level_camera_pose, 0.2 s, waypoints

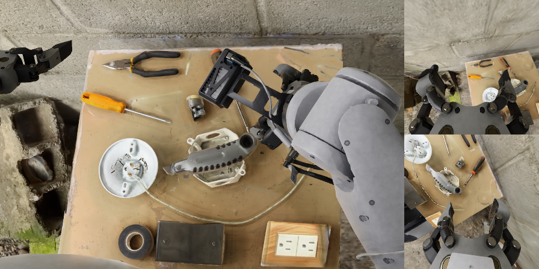R -53 776 291, -37 83 42, 56 -16 81, 85. L -393 689 388, 20 56 80, 97 0 -24, 121. Camera 956, -19 93 30, 98 20 0
R487694323463583542556484581085 L402672347520556580597500476121

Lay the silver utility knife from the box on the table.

R477699320463590524529486595085
